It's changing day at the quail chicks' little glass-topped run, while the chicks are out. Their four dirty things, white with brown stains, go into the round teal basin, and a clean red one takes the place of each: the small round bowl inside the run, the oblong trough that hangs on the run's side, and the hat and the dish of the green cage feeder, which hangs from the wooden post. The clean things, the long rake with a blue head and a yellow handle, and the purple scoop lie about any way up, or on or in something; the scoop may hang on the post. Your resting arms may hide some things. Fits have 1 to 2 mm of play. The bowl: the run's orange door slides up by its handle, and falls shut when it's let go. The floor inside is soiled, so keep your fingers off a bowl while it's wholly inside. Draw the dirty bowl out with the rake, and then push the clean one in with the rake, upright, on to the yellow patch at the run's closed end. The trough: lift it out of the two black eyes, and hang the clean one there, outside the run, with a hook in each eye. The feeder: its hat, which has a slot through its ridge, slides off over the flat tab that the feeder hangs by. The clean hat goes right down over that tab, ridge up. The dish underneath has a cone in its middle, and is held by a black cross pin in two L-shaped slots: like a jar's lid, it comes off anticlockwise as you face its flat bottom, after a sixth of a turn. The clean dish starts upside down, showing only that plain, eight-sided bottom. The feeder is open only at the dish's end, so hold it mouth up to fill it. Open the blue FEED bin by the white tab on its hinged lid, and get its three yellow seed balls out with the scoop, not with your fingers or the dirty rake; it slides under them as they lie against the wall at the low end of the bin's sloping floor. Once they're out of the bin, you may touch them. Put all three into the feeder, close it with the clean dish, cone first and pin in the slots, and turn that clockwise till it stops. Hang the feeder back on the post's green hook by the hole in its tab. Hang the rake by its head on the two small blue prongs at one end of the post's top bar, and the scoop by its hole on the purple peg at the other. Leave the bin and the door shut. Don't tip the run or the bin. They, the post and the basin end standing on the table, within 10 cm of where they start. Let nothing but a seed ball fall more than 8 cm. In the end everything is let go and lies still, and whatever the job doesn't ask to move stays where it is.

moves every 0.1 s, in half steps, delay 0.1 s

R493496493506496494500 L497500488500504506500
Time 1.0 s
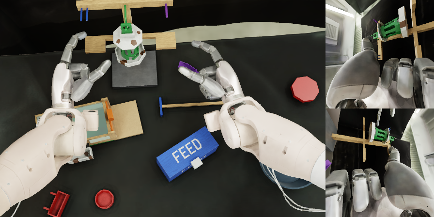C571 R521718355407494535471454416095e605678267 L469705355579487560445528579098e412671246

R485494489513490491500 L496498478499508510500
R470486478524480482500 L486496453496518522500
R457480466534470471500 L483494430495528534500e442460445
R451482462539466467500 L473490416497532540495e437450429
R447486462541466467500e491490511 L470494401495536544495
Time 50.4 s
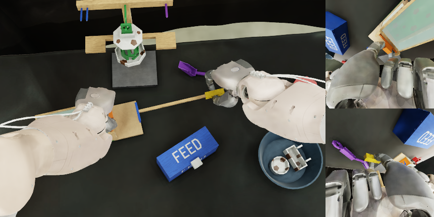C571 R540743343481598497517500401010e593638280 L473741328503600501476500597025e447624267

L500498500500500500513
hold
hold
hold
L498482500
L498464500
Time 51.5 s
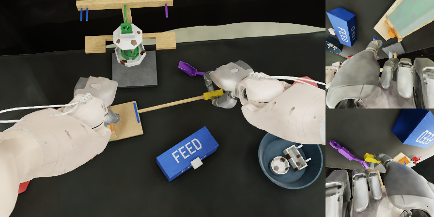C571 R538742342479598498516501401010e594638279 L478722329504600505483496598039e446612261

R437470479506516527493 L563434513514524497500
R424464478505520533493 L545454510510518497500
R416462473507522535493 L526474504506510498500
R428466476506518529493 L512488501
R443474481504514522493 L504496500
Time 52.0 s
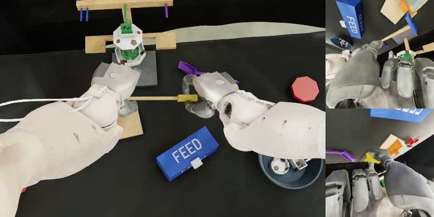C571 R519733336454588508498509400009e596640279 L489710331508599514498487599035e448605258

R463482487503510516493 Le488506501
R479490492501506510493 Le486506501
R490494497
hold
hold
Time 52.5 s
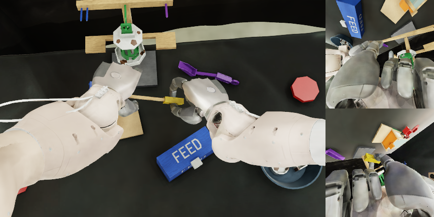C571 R512730333446583513491510401009e595642280 L490709331508599514498486599035e447606258

hold
hold
hold
hold
hold
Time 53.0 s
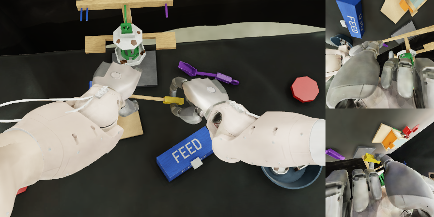C571 R512730333446583513491510401009e595641280 L490709331508599514498486599035e447606258

L498514504500502498500
L495526508498504494500
L497536508498504494500
L501544508500504496500
L504538504
L504530502
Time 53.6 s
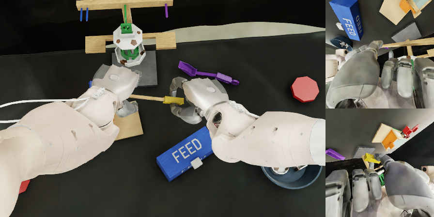C571 R512730333446583513491510401009e595641280 L489718333512598513500487599035e446612262

L504514502500500500466
L502502500500500500466e492506501
Le490504499
hold
hold
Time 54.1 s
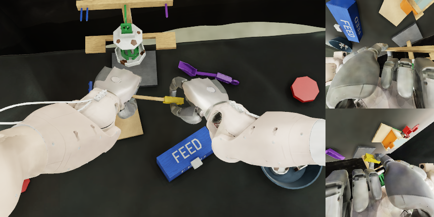C571 R512730333445583513491510401009e595641279 L490720333512598513501487599004e445615263

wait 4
R500500500500500500526
R500500500500500500526
R500500500500500500517
hold
hold
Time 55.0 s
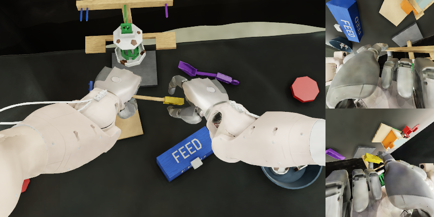C571 R512730333445583513491510401031e596641279 L490720333512598513501487599004e445615263

hold
R510486499 L484502505500504502498
R518472495 L469504512500506504498
R529454492498500500500 L438506523501514510498
R539440491496498502500 L413508531503520516498
R544424496485494511500 L415502533511524517498
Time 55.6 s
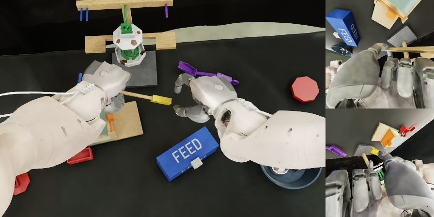C571 R517722332445583512492509401031e601636275 L480721337508599513510486599004e443616263

R546412496472490518500 L425494532517530513498
R540420497472492520500 L452482526529536508498
R534432501477492516500 L476474520538538505498
R522454500483494511500 L491470517542540503498
R512472501491498507500 L497466518544542501498
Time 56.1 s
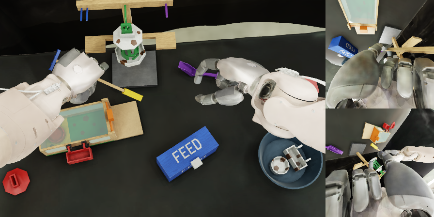C571 R527703331434575489500486401031e616631263 L466717345506592538543464583004e438619262

R506486500 L497468516544542501498e476524500
R502496500 L497470516544540503498e425544484
L495474516537536511498
L489478515535532519498
L495488512526526528498
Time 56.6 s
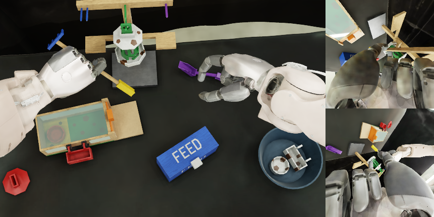C571 R529700331433573487501483401031e617631262 L466708349521573565572443540004e428625261

L493494509519520536498
L497500508516516547498e497486492
L498508506514510555498e504476494
L496508506512508555498
L499510508510508557498
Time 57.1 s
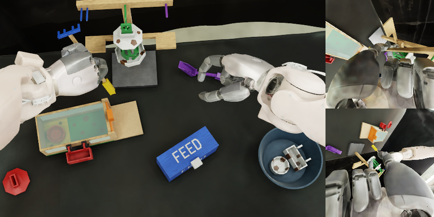C571 R529700331433573487501483401031e617631262 L464709351503567574595475519004e429623260

L500508520507504541498
L499502532504502522498e559494521
L497502532501502510498e550504522
L504498530
L501502516
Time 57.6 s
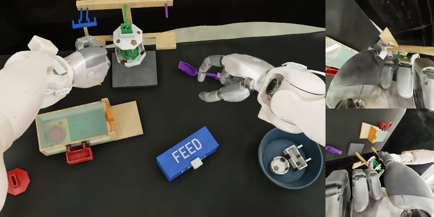C571 R529700331433573487501483401031e617631262 L463710358488562578599501515004e441619264

hold
hold
hold
L500498504500500496498
L499496508502500494498
L497498512502500494498
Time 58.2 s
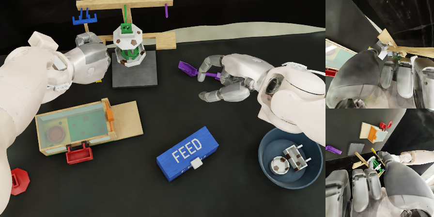C571 R529700331433573487501483401031e617631262 L464710359489562578599499515004e441621265

L497500514
L497502516e517510509
L501502516e519512510
L503502516
L499504514
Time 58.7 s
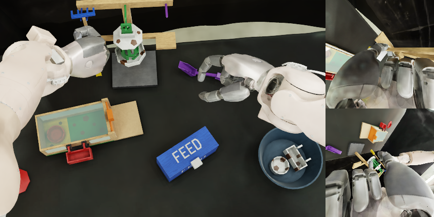C571 R529700331433573487501483401031e617631262 L463710364490562578599497515004e443625267

L500510506
L500514500
L500508500
hold
hold
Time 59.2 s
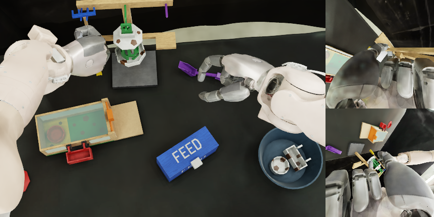C571 R529700331433573487501483401031e617631262 L463712365490562578599497515004e443627267

hold
L500498500502500500526
L500498500500500498526
L500498500500500498515
hold
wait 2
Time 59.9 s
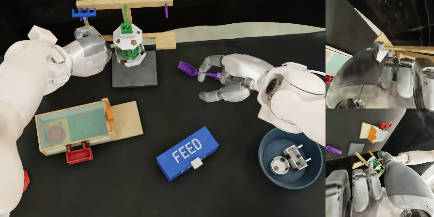C571 R529700331433573487501483401031e617631262 L463712365491561578599496514025e443626267

hold
hold
L501494484
L505486468
L506474452
L509470437502498502500
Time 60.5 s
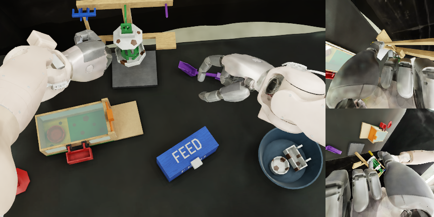C571 R529700331433573487501483401031e617631262 L464710359491562578599496514025e443621265

L525468438513484507521
L541470441525472512521
L554472448529468516530
L558476454529466518523
L568486475520472522511e539502509
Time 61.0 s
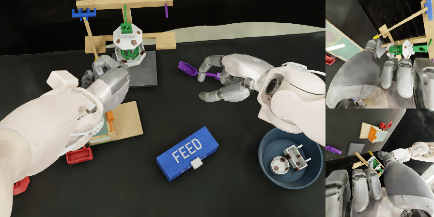C571 R529700331433573487501483401031e617631262 L473702344467544584593501536061e449607259

L576494498512476525500e540524523
L560508525514472521500
L547520544521472516500
L536526551523472512500e539594545
L528528554523472510500e527606542
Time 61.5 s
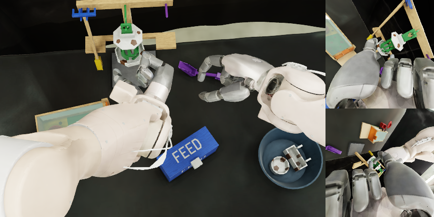C571 R529700331433573487501483401031e617631262 L489702350438519576579508561067e463616265

L515524535516480505500
L513516517510490503500
L505506510506496502500
L502504500e490512503
Le486508503
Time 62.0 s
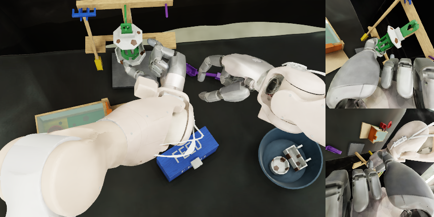C571 R529700331433573487501483401031e617631262 L492706357429508570570504571067e468631271

hold
hold
hold
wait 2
L487502511500498498490
L472502524500498500490
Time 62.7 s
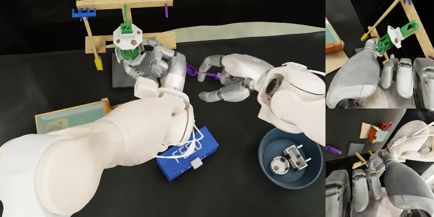C571 R529700331433573487501483401031e617631262 L491706358428508569569503572064e466633271

L470502526
L474504522e465524505
L487502511500500500465e467522505
L492502501500498498465
L500500500500500500485
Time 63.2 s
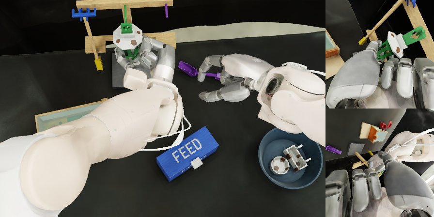C571 R529700331433573487501483401031e617631262 L486707362428508569569504572042e462636272

L500500502500500500485
L500500500500500500485
L500492494
L501484492
L499482484
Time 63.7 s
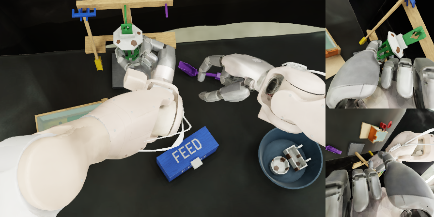C571 R529700331433573487501483401031e617631262 L486706361428508569569504572042e461635272

L500482476e470496498
L501488464e462500497
L498496452
L501496462
L500496476
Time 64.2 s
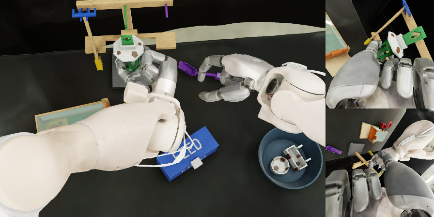C571 R529700331433573487501483401031e617631262 L487703351428508569569504572042e454632271

L499498490
hold
hold
hold
R496484500498500498500 L503504490496500500490
R492468501496500498500 L508508481490502497490
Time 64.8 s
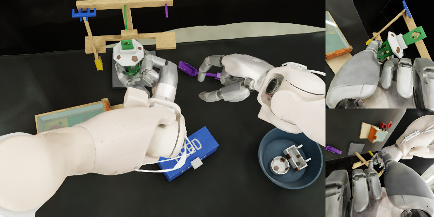C571 R528699331433573487501483402031e616629262 L487703349428509569569505572042e453631270

R482440503494500496506 L521520462478506494490
R478418504491500493506 L531532444470508494490
R463426507485498489506 L537538433462510493490
R451446508481500484500 L542542423456510493490
R433476509476500480500 L535534435464508493490
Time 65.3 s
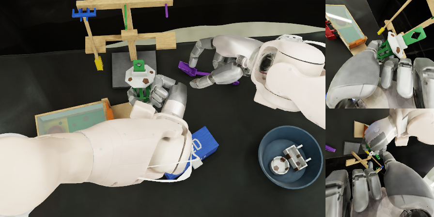C571 R520681332439576477498470405039e609622264 L496713332435535567575521562042e452627269

R421502512468500475500 L528528450472508494490
R433534507474498478500 L519518467482506497490
R450558504481498484500 L512510479490502497490
R466574503487500489500e429508530 L507506491
R474582500491500493500e438512525 L500502498
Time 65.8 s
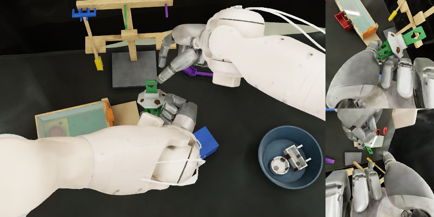C571 R506690335452579461492452413039e589619275 L501717324439547564579527555042e452626269

R484558501494500496500
R490534501496500496500 Le490508501
R496516502 Le490510501
R500506500
R500500500
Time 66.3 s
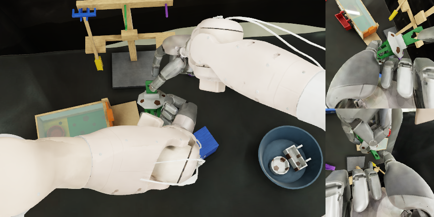C571 R502700335455579458490449415039e581622279 L501717324439547564579527555042e451627269

hold
hold
hold
hold
hold
R497514488
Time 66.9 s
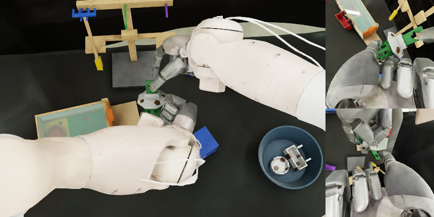C571 R502701335455579458490449415039e581622279 L501717324439547564579527555042e451627269

R492528475
R490530477
R487530483e480496502
R493518491500498498460e482494501
R496502498500498498460
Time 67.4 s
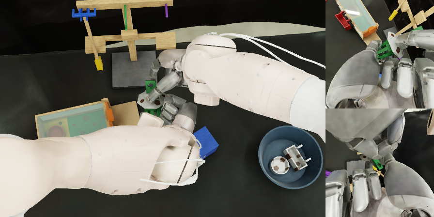C571 R500707330455579458490449415012e579622279 L501717324439547564579527555042e451627269

R500500500500500500490
R502500500500500500490
R502500500500500500490
R499490508
R499478514
R496466522
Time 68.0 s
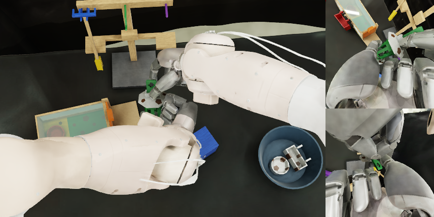C571 R500706331456579457490448415012e578621279 L501717324439547564579527555042e451627269

R498460526
R498456528e478480494
R498458528e474478494
R496466522
R497476516
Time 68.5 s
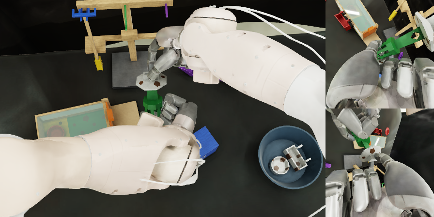C571 R499695338455579457490448415012e574618278 L501717324439547564579527555042e451627269

R497488508
hold
hold
hold
L493500491494498498490
L485502483490494495490
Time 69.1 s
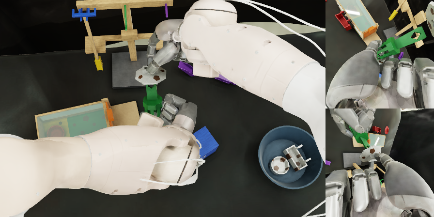C571 R499693339455579458490449415012e574617278 L500717324439548563579528555042e449627269

R515498493502496500491 L465502467483484487490
R529496486504494500491 L448504452476476480490
R560492475506490498491e544468475 L452502452472472474490
R583490462510484499491e565462463 L460502453470472468490
R594498457512482501491 L486500469475474460490
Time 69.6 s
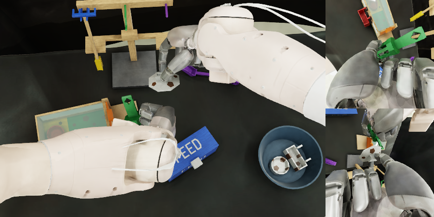C571 R508692334459581457496452413012e581614274 L490718312440570538572527564042e435627264

R598512452510484501491 L513498485482476454490
R596526449510488501491 L531496494486476451490
R594538449508488501491 L538496499486474447490
R594542449508488501491 L540496501486474445490
R592542449508490503491 L540496501486476447490e469532484
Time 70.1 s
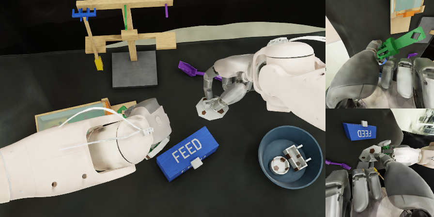C571 R535699320466585459509460409012e603611262 L497717309474596513563506577041e420635258

R592542449508490503491 L540496499486476447490e473532484
R592542449508488501491 L540494499488474447490
R590542449508488501491e575544436 L538496499486474449490
R588542449510490503491e572550429 L540498499486476449490
R586552451510488501491 L552504506488474455490
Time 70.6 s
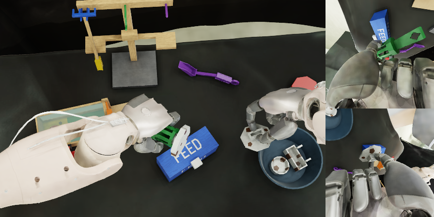C571 R561712305470588462520467408012e622619248 L508716308524597500542490590041e414646254

R582558456512486497491 L561510511485472461490
R577568462514484495491 L579520518484470473490
R573576468515484493491e491494513 L590528525483470483490
R556578474513486493491e481494537 L587526521485476489490
R544580479509488493491 L575524520489478493490
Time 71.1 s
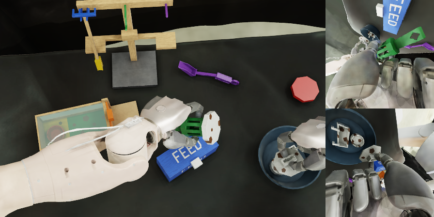C571 R583730295479593470532478408012e628624241 L528720314550586498512495599041e422659260

R521578488504494498491 L551514514492486495490
R504572496e502550530 L532508505494492498490e535492519
R500552496e494532528 L514504503e521480514
R500534496 L506498502
R500514500500500500518
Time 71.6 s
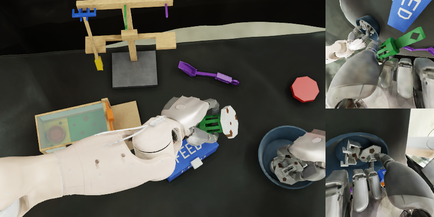C571 R587749293482594472535480409012e628633248 L537723317553585498502501600041e433661265

R500502500500500500518
R500500498500500500511
Le504486504
Le504486504
hold
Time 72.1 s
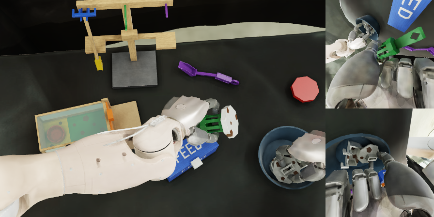C571 R587749293482594472535480408024e628634248 L537723317553585498502501600041e433660266

hold
hold
hold
hold
hold
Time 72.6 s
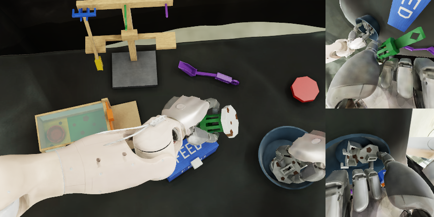C571 R587749293482594472535480409024e628634248 L537723317553585499502501600041e434660266

hold
R500482502 L501502508504498496490
R500462502 L505502516508498495490
R500442504500502500500 L508504529515496491490
R498428506498504502500 L513506541519492487490
R480436522492520505512e476446504 L510506529515494491490e521500508
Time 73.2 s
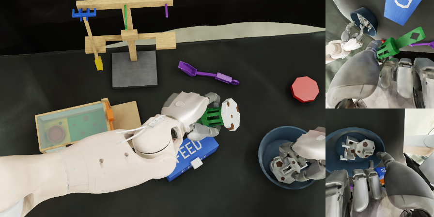C571 R587737293481594472534479408024e627627246 L539724323559580510497490599041e435661266

R465450537487536507512e472458518 L507504517508498495490e517490509
R454456547481548509520 L503498510
R443456556477558512516
R441458558477558514522
R441458556477558514516e484492521
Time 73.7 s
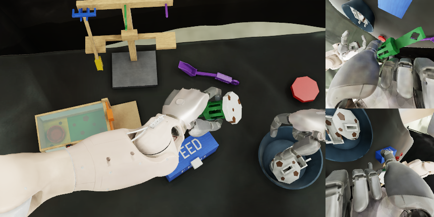C571 R575725305459586470496466406054e623620247 L540724326560579513496486599041e438661267

R441458556477560514522e480488524
R441460556477558512516 Le507484507
R448466548481550511517 Le509480507
R457470541483542509512
R472480528487528507509
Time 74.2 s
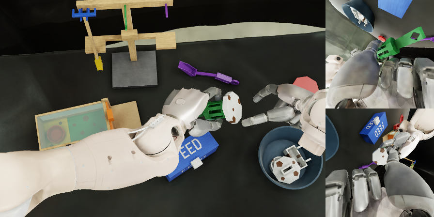C571 R558713322434574484453443432089e619619253 L540724325561578513496486599041e439659268

R483488517494516504505
R491494507498508502500
Re492492503 Le508488505
Re492492503 Le506490504
hold
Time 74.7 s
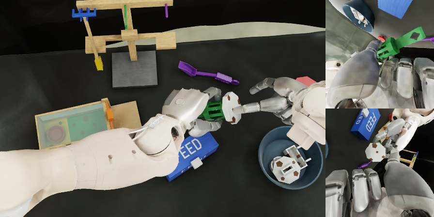C571 R556712324432572486450441437093e617618255 L540724325560579513496486599041e439658268

hold
hold
hold
hold
hold
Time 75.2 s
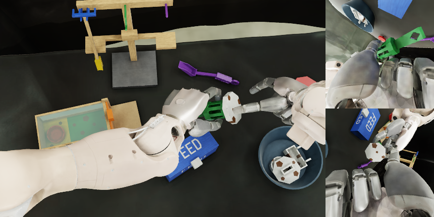C571 R556712324432572487450441437093e616618255 L540724325560579513496486599041e439658268

hold
R492508499
R482516499500498498500
R474522496
R472526496502498500500
R478524496e476498524
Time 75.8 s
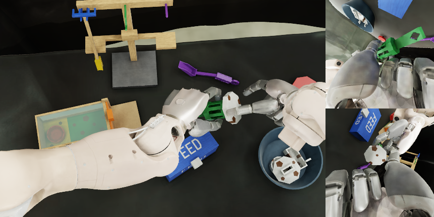C571 R552715323433573486450441436093e614618258 L540724325560579513496486599041e440658268

R484518497e476494520
R492508497500498498460
R498502500500500500460
R500500500500500500486
R500500500500500500486
